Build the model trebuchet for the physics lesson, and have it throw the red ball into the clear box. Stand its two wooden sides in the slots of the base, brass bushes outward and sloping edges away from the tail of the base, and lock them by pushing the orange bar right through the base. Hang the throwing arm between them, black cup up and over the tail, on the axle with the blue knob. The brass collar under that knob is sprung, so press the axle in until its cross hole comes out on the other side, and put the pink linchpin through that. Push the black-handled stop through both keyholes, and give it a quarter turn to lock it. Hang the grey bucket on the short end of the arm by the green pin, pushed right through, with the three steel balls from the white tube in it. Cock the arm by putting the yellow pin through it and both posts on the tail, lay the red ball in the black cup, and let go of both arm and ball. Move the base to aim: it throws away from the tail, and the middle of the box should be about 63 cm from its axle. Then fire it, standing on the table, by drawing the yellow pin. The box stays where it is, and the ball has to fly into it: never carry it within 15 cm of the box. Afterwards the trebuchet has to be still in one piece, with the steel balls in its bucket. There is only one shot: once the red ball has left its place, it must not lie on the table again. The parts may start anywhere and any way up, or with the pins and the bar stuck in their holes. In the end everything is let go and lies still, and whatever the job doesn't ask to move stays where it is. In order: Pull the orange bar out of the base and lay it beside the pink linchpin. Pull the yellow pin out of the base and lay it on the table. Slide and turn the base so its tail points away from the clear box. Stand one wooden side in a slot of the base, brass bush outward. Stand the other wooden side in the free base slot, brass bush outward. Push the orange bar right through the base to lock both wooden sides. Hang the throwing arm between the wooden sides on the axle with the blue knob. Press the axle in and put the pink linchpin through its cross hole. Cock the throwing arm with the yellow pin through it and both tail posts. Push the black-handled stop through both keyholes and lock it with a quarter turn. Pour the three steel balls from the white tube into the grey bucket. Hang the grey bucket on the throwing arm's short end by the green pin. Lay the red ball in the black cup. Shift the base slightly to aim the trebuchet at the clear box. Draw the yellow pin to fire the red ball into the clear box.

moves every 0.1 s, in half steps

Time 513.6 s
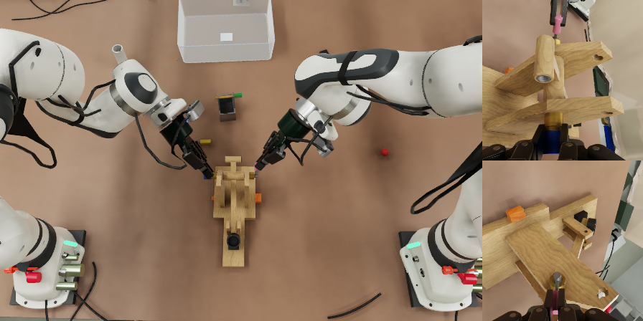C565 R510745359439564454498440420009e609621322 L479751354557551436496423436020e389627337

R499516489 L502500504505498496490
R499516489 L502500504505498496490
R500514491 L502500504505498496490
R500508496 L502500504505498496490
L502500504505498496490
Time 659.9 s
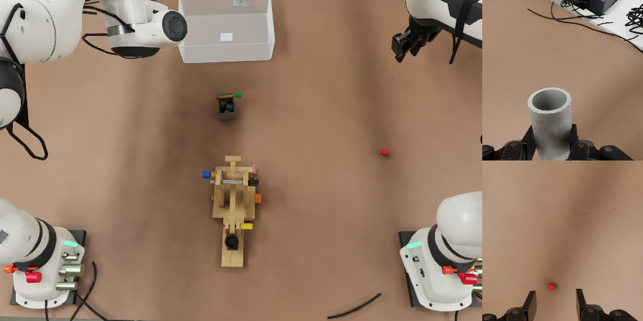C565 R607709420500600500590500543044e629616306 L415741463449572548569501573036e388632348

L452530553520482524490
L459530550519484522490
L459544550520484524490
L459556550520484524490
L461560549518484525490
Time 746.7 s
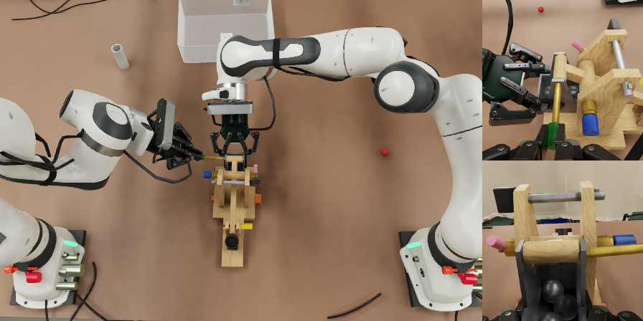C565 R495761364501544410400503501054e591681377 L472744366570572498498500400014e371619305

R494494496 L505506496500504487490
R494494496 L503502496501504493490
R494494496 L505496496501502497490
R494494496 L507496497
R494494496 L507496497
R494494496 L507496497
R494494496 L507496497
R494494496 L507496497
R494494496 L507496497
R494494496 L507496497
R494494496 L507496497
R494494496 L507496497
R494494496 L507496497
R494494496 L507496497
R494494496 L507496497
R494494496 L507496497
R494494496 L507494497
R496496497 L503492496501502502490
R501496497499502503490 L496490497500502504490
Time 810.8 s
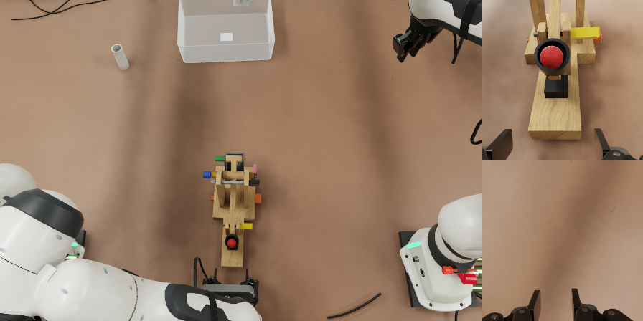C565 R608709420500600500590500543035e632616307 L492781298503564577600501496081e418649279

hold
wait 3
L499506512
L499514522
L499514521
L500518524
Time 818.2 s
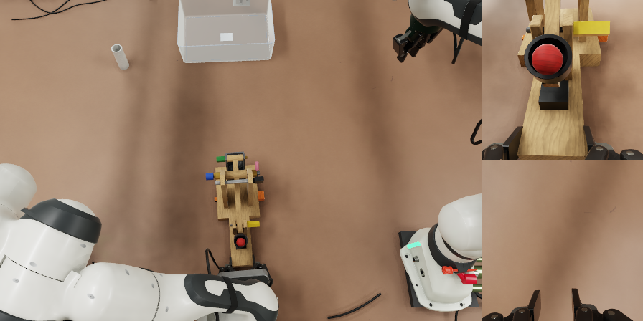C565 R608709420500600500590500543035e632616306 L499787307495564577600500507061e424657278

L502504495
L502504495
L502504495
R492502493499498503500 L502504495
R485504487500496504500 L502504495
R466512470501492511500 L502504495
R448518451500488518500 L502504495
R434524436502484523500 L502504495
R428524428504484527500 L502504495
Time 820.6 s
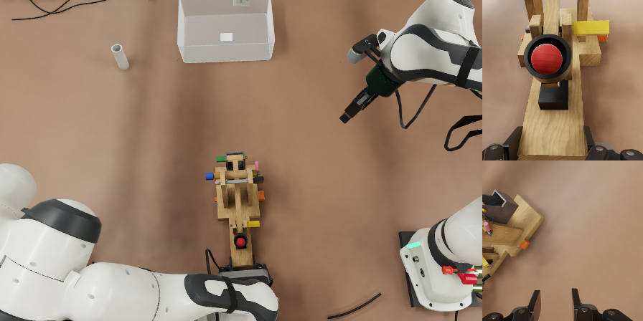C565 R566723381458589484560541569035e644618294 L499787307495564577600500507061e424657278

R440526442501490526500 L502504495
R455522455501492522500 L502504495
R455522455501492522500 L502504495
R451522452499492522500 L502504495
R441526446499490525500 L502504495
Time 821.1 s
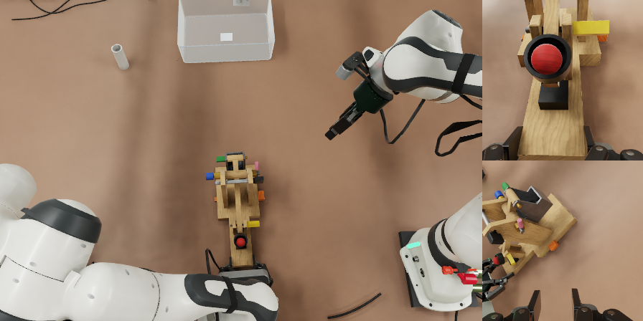C565 R555725371448582477548551572035e647618297 L499787307495564577600500507061e424657278

R455526461500492518500 L502504495
R455530461500492518500 L502504495
R450534459498492519500 L502504495
R439538451497490521500 L502504495
R457536465498494514500 L502504495
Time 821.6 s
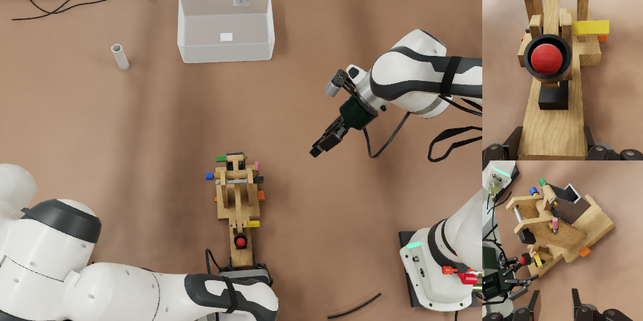C565 R546727361441574469535559573035e646618301 L499787307495564577600500507061e424657278

R457538465498494514500 L502504495
R453540465496492515500 L502504495
R444542456495490518500 L502504495
R460540470497494512500 L502504495
R457546469495494513500 L502504495
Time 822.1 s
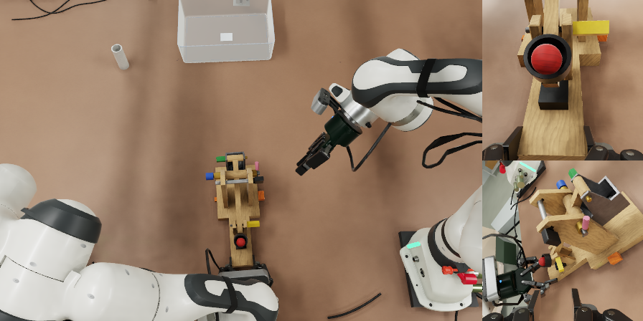C565 R535733350436565459521566572035e640617308 L499787307495564577600500507061e424657278

R451548470495492513500 L502504495
R443552463492490517500 L502504495
R456544472494492511500 L502504495
R457554474494492510500 L502504495
R456560472492492511500 L502504495
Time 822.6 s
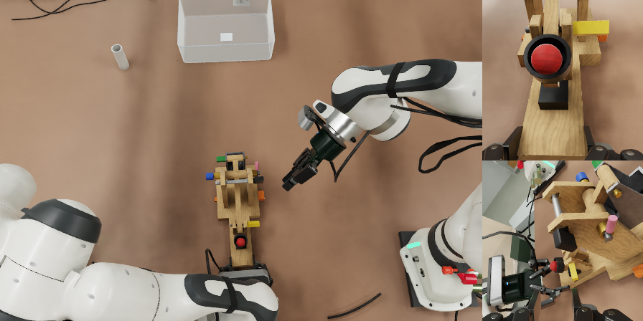C565 R526739342434557451510571570035e629617315 L499787307495564577600500507061e424657278

R449568467491492513500 L502504495
R463558478494494510500 L502504495
R466570480494494507500 L502504495
R467574482494494507500 L502504495
R466576480494496507500 L502504495
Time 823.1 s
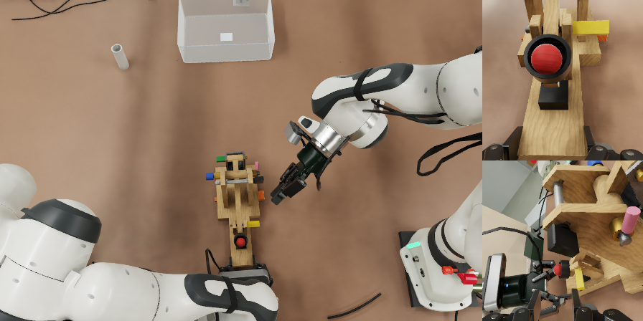C565 R520748335433550445501575566035e615620323 L499787307495564577600501507061e424657278

R473568484496496506500 L502504495
R477566489497498504500 L502504495
R483556492497500504500 L502504495
R486550493 L502504495
R489544494499500503500e450524512 L502504495
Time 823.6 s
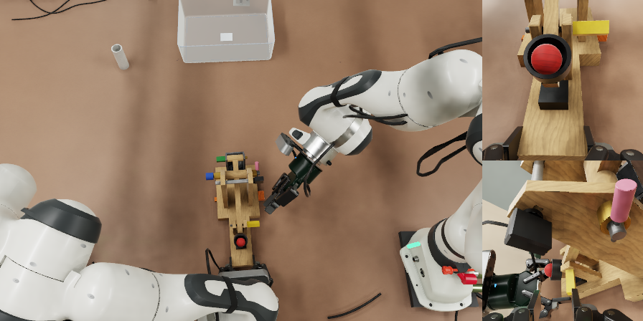C565 R516757332434546441497577564035e603624328 L499787307495564577600501507061e424657278

R491538495e458520509 L502504495
R493532499 L502504495
R496530502 L502504495
R499528503500504500500 L502504495
R500528504 L502504495
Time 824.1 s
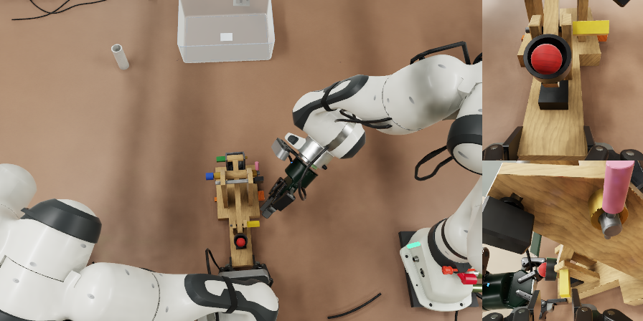C565 R514761331434545440495577564035e598627329 L499787307495564577600501507061e424657278

R503526505 L502504495
R503522505 L502504495
R503516505 L502504495
R504512505 L502504495
R504510505 L502504495
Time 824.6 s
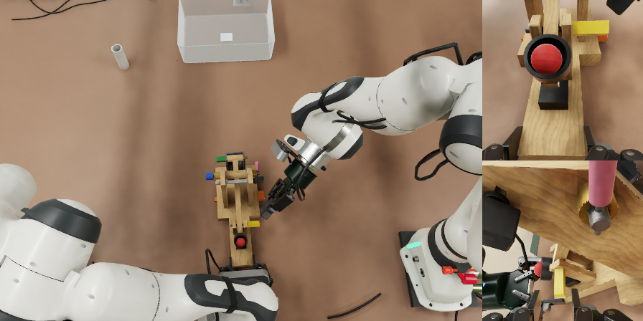C565 R514763331434545440495577564035e596628330 L499787307495564577600501507061e424657278

R504510505 L502504495
R506510504 L502504495
R507508501 L502504495
R506504499 L502504495
R505502497 L502504495
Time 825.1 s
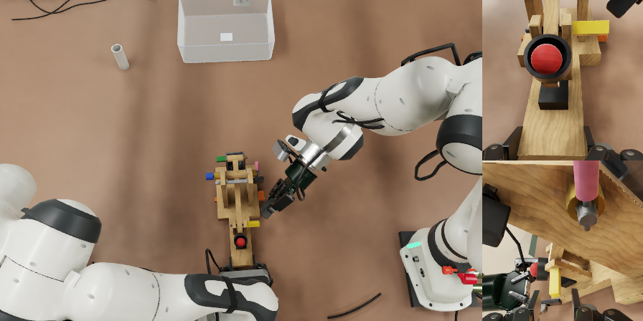C565 R514765332433545441496577564035e595628330 L499787307495564577600501507061e424657278

L502504495
L502504495
L502504495
L502504495
L502504495
L502504495
L502504495
L502504495
L502504495
R490502494498500501492 L502504495
R481506483496500500492 L502504495
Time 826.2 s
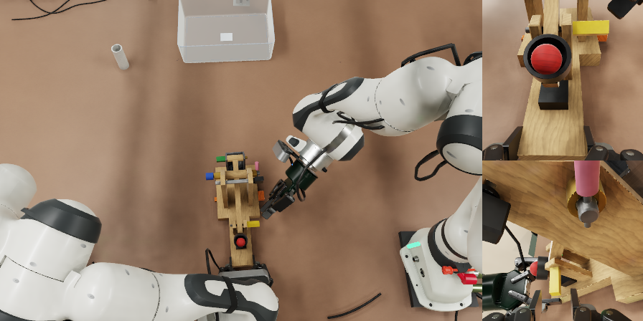C565 R514765331433545441496577564030e595628330 L499787307495564577600501507061e424657278

R474512477495500498494 L502504495
R472516473495498498500 L502504495
R472520478495498498500 L502504495
R474524483495500498500 L502504495
R474524488 L502504495
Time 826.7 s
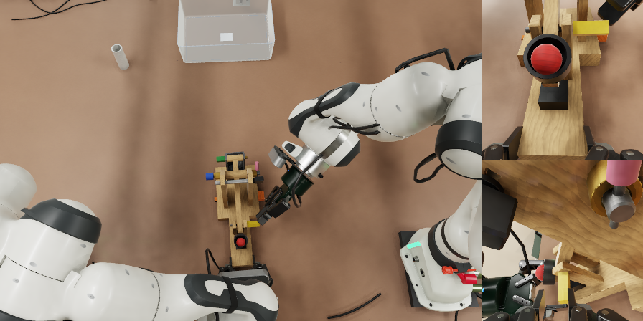C565 R511765327433544441496578562027e594629329 L499787307495564577600501507061e424657278

R477524493 L502504495
R477524493 L502504495
R476522491 L502504495
R476522491 L502504495
R479520492 L502504495
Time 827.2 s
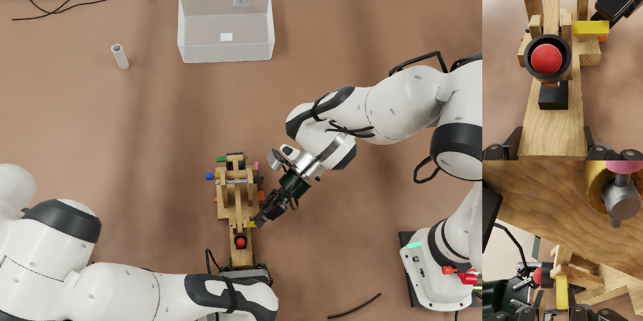C565 R509766326432544441497579562027e592630329 L499787307495564577600501507061e424657278

R482518495 L502504495
R485516496 L502504495
R486516498 L502504495
R488514499 L502504495
R492512502 L502504495
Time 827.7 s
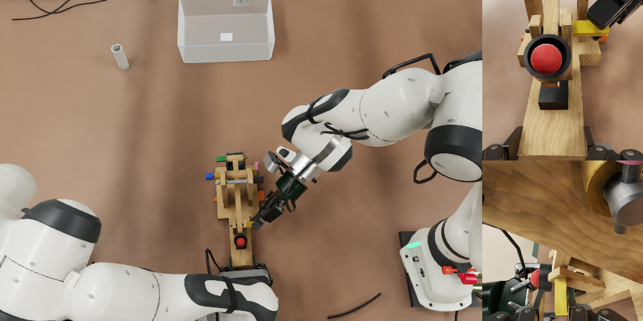C565 R508768325433544440496579561027e590631329 L499787307495564577600501507061e424657278

R497508504 L502504495
R500502504 L502504495
R502496504 L502504495
R502494504 L502504495
R502494504 L502504495
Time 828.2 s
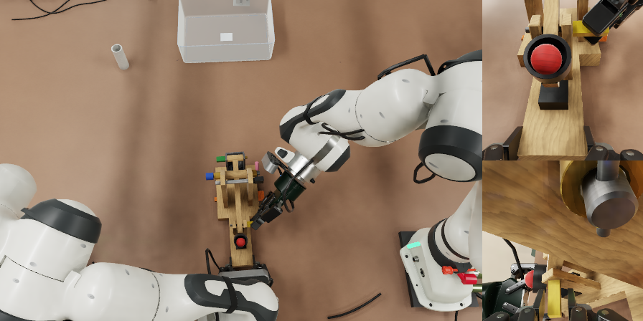C565 R507769325433544440497579561027e589632330 L499787307495564577600501507061e424657278

R503494501 L502504495
R502494499 L502504495
R501494497 L502504495
R501494497 L502504495
R501494497 L502504495
R501494497 L502504495
R502494499 L502504495
R503494496 L502504495
R503494496 L502504495
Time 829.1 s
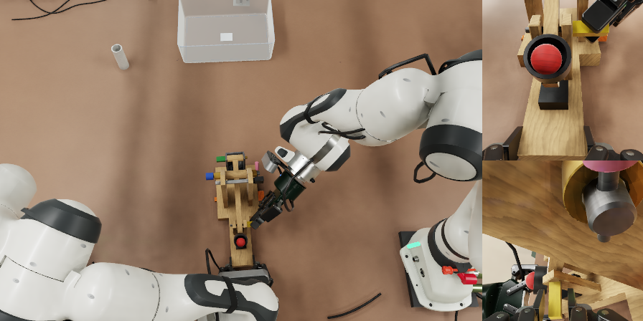C565 R507769325433544440496579561027e589632330 L499787307495564577600501507061e424657278

R505494496 L502504495
R505494496 L502504495
R505496496 L502504495
R505498496 L502504495
R505498496 L502504495
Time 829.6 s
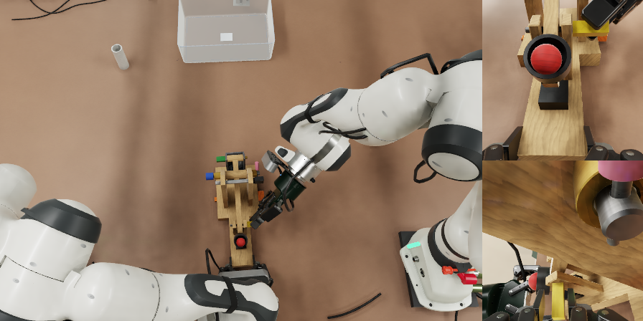C565 R507768325433543440496579561027e590632330 L499787307495564577600501507061e424657278

R505500496 L502504495
R505500496 L502504495
L502504495
L502504495
L502504495
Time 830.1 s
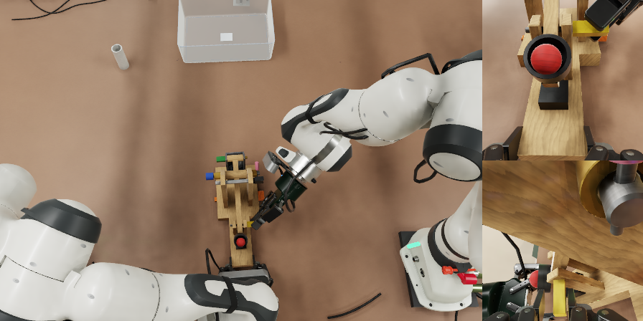C565 R507768325433543440496579561027e590631329 L499787307495564577600501507061e424657278

L502504495
L502504495
L502504495
L502504495
L502504495
R500500500499498498472 L502504495
R500500500499498498472 L502504495
R500500500499498498476 L502504495
R498496496497498499485 L502504495
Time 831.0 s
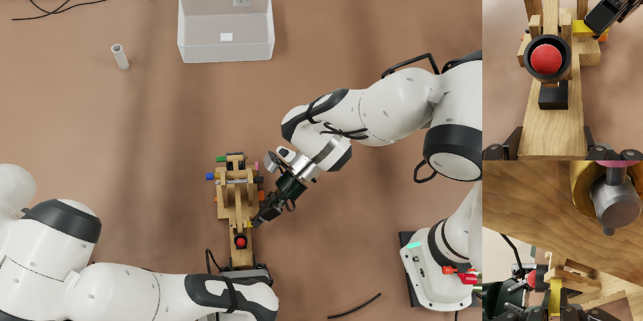C565 R507768325433544441497579562012e590631329 L499787307495564577600501506061e424657278

R497496495497498499488 L502504495
R497496495497498499488 L502504495
R497496495497498499488 L502504495
R497496495 L502504495
R497496495 L502504495
R497496495 L500504496
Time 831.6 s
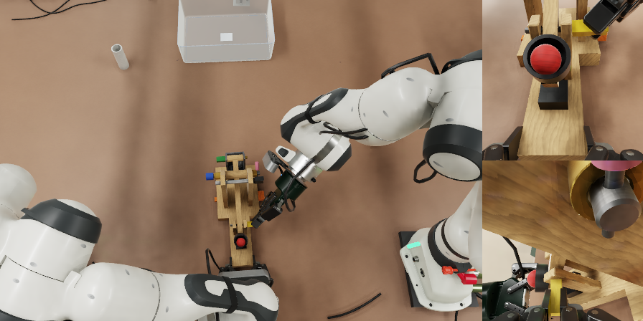C565 R507768325434545440497579561012e590632329 L499787307495564577600501506061e424657278

R497496495 L500504496
R497496495 L500504496
R497496495 L500502496
R497496495 L500504496
R497496495 L500504496
R497496495 L500504496
R497496495 L500504496
R497496495 L500502496
R497496495 L500504496
R497496495 L500504496
R497496495 L500502496
R497496495 L500502496
R497496495 L500504496
R497496495 L500504496
R503500501498496501490 L499504498
R509502505500494500490 L497504499500500500490
R509502505 L497504499
R509502505501498497490 L497504499
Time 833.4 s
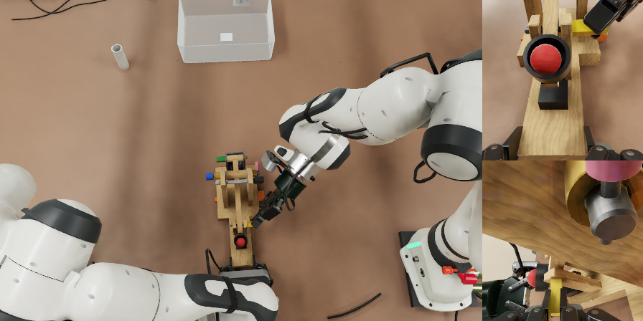C565 R508768325435545439497579561012e589632330 L499787307495564577600501506061e424657278

R511502504502504495490 L498504501
R512502503501506497490 L497504499
R514502502501508502490 L497504499
R517504503502506504490 L498504501
R517504503501502506490 L498504501
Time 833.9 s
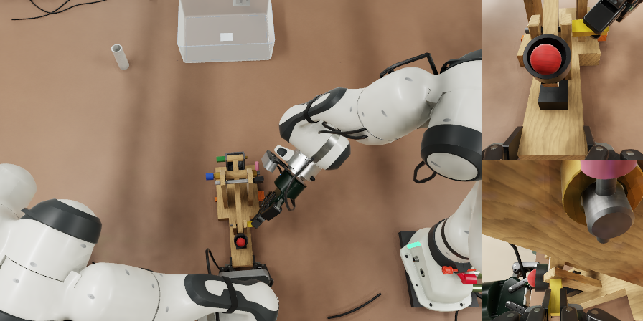C565 R508768325435544439498580560012e589632330 L499787307495564577600501506061e424657278

R520504504502500504490 L498504501
R520502506503496501490 L497504499
R522502505504500498490 L496504500
R524500504505502496490 L496504502
R526502503504506498490 L496504502
R528502502503508501490 L496504502
R529502504503506501490 L496504500
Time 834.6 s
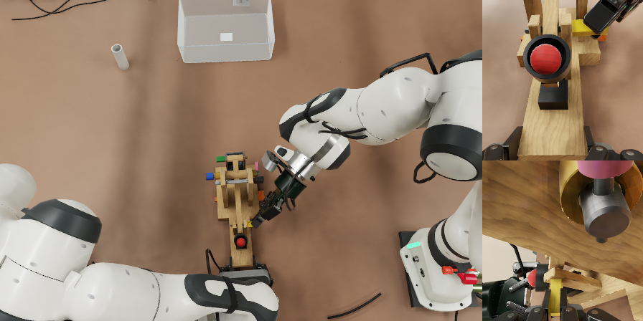C565 R508768325435544439498580560012e589632330 L499787307495564577600501506061e424657278

R531502505503502501490 L496504500
R531502505 L496504502
R531502505 L496504502
R531502505 L496504500
R531502505 L496504500
R531502505 L496504502
R531502505 L496504502
R531502505 L496504502
R531502505 L496504502
R531502505 L496504502
R531502505 L496504502
R531502505 L496504502
R531502505 L496504502
R531502505 L496504502
R520502504502496499490 L496504502
R511502506500494500490 L496504502
R507502506500492500490 L496504502
R509502505500498496490 L496504502
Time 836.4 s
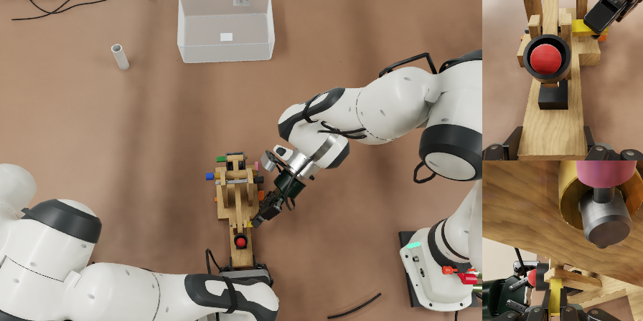C565 R508768325436544437497580560012e589632330 L499787307495564577600501506061e424657278

R511500504501504493490 L496504502
R512502503501508497490 L496504502
R514502502501512502490 L496504500
R515504504501508506490 L496504502
R518504505502504510490 L496504502
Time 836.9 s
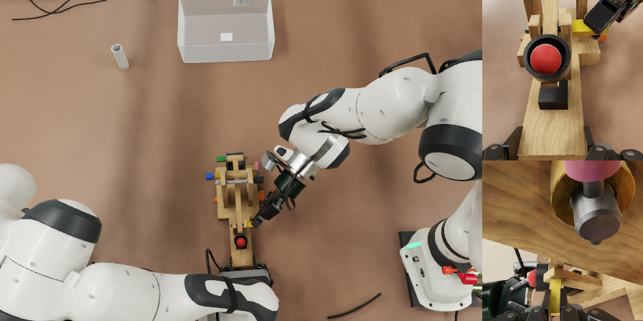C565 R508768325435544438498581559012e589632330 L499787307495564577600501506061e424657278

R520504504503498505490 L496504502
R520502506503494501490 L496504502
R522500505503498496490 L496504502
R524500504504502494490 L496504502
R526502503503506496490 L496504502
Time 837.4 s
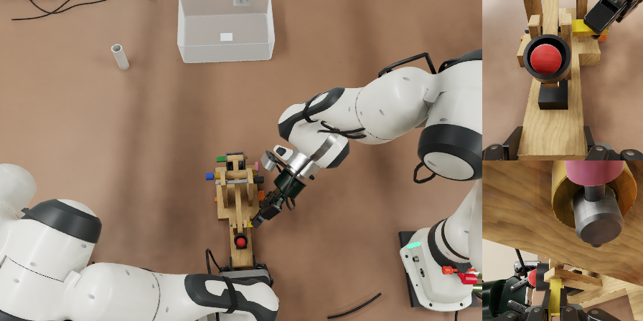C565 R508768325436544437498581559012e589632330 L499787307495564577600501506061e424657278

R528502502503510501490 L496504502
R529502504503506501490 L496504502
R531502505503502501490 L496504502
R531502505 L496504502
R531502505 L496504502
R531502505 L496504502
R531502505 L496504502
R531502505 L496504502
R531502505 L496504502
R531502505 L496504502
R531502505 L496504502
R531502505 L496504502
R531502505 L496504502
R531502505 L496504502
R531502505 L496504502
R531502505 L496504502
R520502504503496501490 L496504502
R507502506500490500490 L496504502
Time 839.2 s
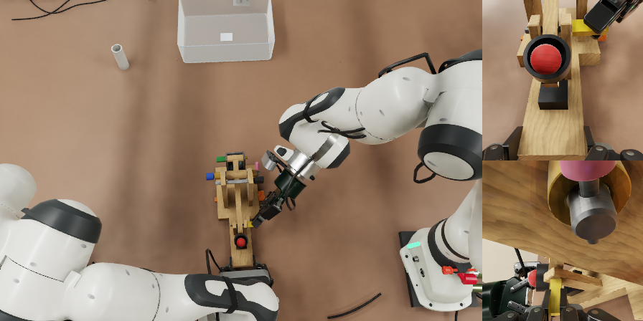C565 R508768325436544437498581558012e589633330 L499787307495564577600501506061e424657277

R507502506500490500490 L496504502
R509502505499498494490 L496504502
R511500504500506491490 L496504502
R514502502501512497490 L496504502
R516502501502516504490 L496504502
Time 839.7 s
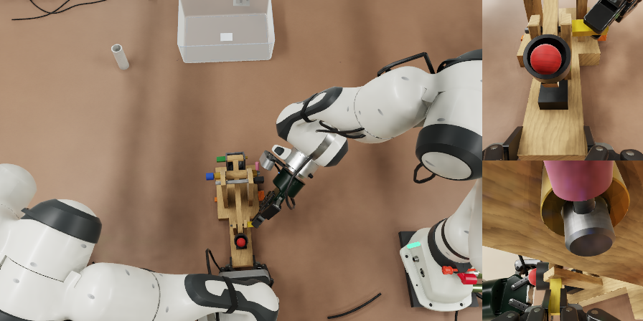C565 R508768325437544436499582557012e588633330 L499787307495564577600501506061e424657277

R519504502502510508490 L496504502
R521504503501502513490 L496504502
R523504507503494507490 L496504502
R526502508503490501490 L496504502
R528500507505496496490 L496504502
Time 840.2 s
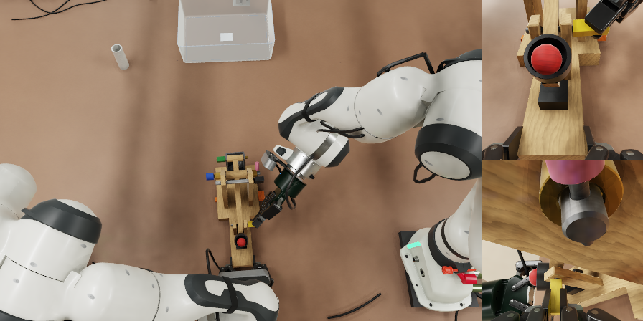C565 R508768325436543436497582557012e588633330 L499787307495564577600501506061e424657277

R529500504504502489490 L496504502
R530502503503510496490 L496504502
R532502503503514501490 L496504502
R535502504504508503490 L496504502
R537502504505502502490 L496504502
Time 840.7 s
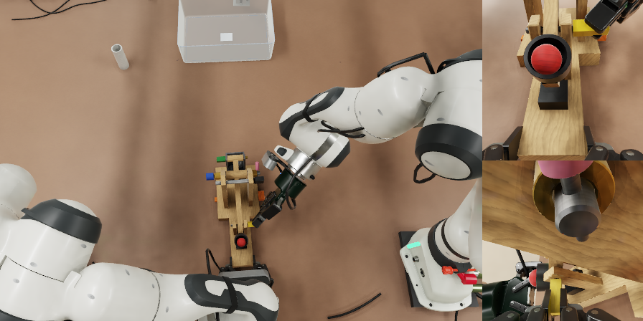C565 R508768325435542436499583556012e588633330 L499787307495564577600501506061e424657277

R537502504 L496504502
R537502504 L496504502
R537502504 L496504502
R537502504 L496504502
R537502504 L496504502
R537502504 L496504502
R537502504 L496504502
R537502504 L496504502
R537502504 L496504502
R537502504 L496504502
R537502504 L496504502
R537502504 L496504502
R537502504 L496504502
R522502505503494501490 L496504502
R510502506500488500490 L496504502
R508502507500488500490 L496504502
R509500505499498494490 L496504502
R511498504499508489490 L496504502
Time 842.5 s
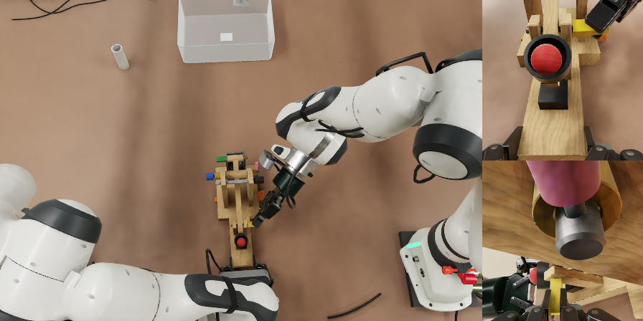C565 R508768325439543434498583556012e588633331 L499787307495564577600501506061e424657277

R514500502500516496490 L496504502
R516502501502520504490 L496504502
R519504502502512510490 L496504502
R521504503503502516490 L496504502
R523504507504492509490 L496504502
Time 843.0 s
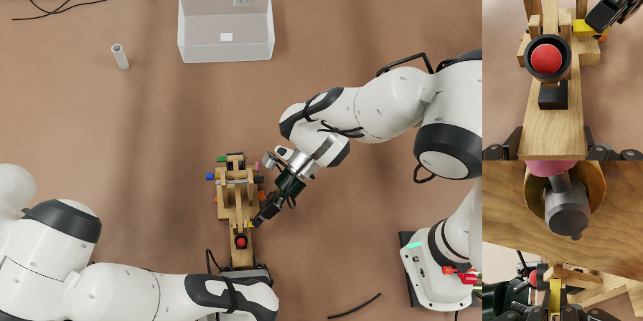C565 R508768325435542436500584555012e588633331 L499787307495564577600501506061e424657277

R526502508503488501490 L496504502
R528500507503494492490 L496504502
R529498504503504488490 L496504502
R530500503504512494490 L496504502
R534502502503516501490 L496504502
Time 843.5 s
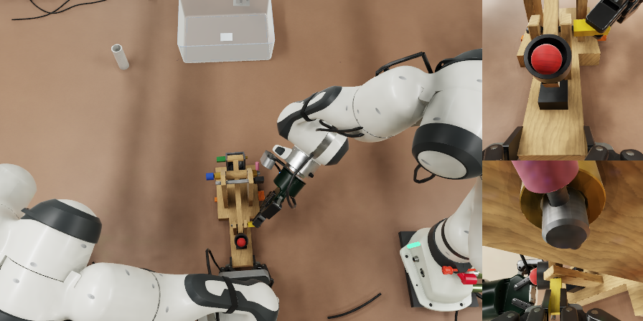C565 R508768325437542435500584554012e588634331 L499787307495564577600501506061e424657277

R535502504504510503490 L496504502
R537502504505502502490 L496504502
R537502504505498502490 L496504502
R537502504505498502490 L496504502
R537502504505498502490 L496504502
R537502504505498502490 L496504502
R537502504505498502490 L496504502
R537502504505498502490 L496504502
R537502504505498502490 L496504502
R537502504505498502490 L496504502
R537502504505498502490 L496504502
R537502504505498502490 L496504502
R537502504505498502490 L496504502
R537502504505498502490 L496504502
R537502504 L496504502
R527504505504496503490 L496504502
R518504505500496504490 L496504502
R511506504498494505490 L496504502
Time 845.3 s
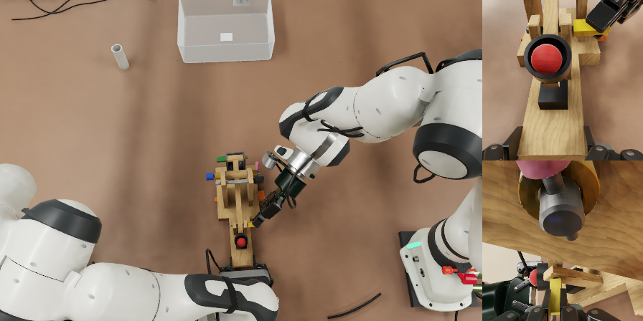C565 R508768325436541435500584554012e588634331 L499787307495564577600501506061e424657277

R509506505498496505490 L496504502
R511506506499496507490 L496504502
R513508505502498508490 L496504502
R515508504503500505490 L496504502
R517508503504502503490 L496504502
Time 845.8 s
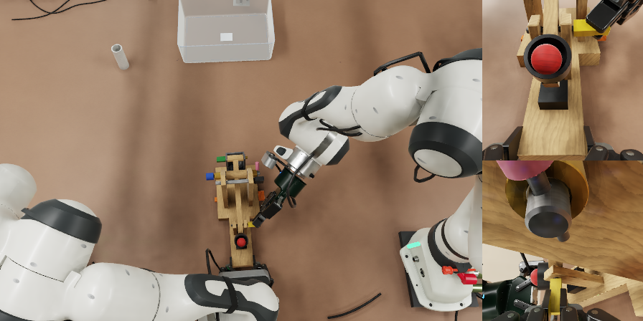C565 R508768325436540434499585553012e587634332 L499787307495564577600501506061e424657277

R520506504503500501490 L496504502
R522506505504498498490 L496504502
R525508506503496501490 L496504502
R525510506504494503490 L496504502
R527510505503496505490 L496504502
R529512506502500508490 L496504502
R530512503503502505490 L496504502
